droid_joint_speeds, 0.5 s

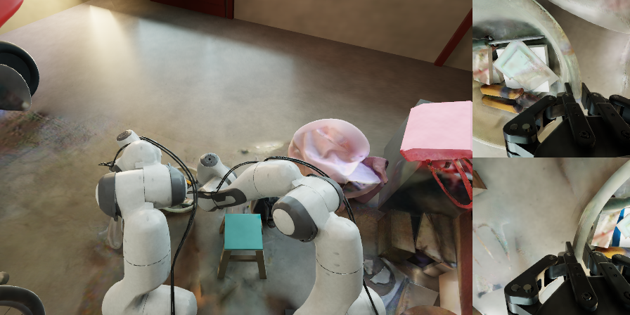R joints 20 34 23 -108 -19 148 73, 503 200 87, 10 16 -98, 34 92 18, 18. L joints -5 30 26 -111 -33 131 60, 584 436 88, 4 -19 -98, 34 93 -17, 17. Camera -114 45 1134, 65 0 -76, 4 -100 3

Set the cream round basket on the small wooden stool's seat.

[-0.19, -0.57, 0.15, -0.21, 0.38, -0.29, -0.28, 1.00, -0.12, -0.56, 0.04, -0.16, 0.37, -0.25, -0.37, 1.00]
